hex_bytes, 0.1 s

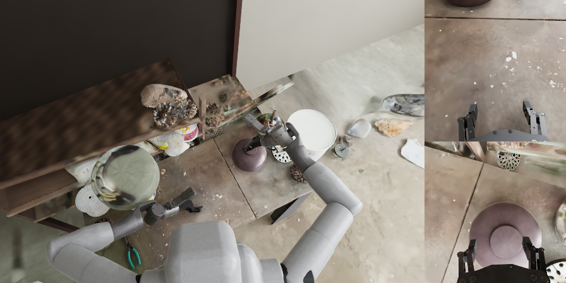R 159 1057 577, -38 86 34, 70 3 72, 72. L -103 1176 331, 62 67 41, 54 2 -84, 72. Camera 1210, -2 87 49, 100 2 0

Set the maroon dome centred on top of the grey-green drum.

7FC7FC80D8008008000007FE80381B800800800005
